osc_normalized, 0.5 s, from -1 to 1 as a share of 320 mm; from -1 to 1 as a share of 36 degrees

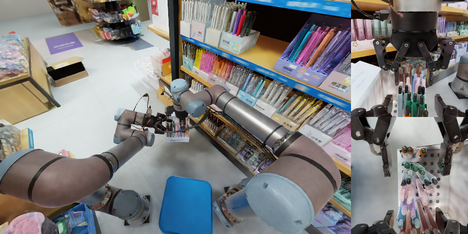R 366 -8 297, -2 -9 -100, 99 -10 -1, 66. L 373 67 307, -7 -93 -37, -100 8 0, 66. Camera -129 68 966, 65 -4 -76, -9 -100 -3

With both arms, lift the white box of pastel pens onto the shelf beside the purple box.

[0.002, 0.001, 0.001, 0.000, 0.000, 0.000, 0.28, -0.001, -0.001, 0.004, -0.004, -0.004, -0.002, 0.40]
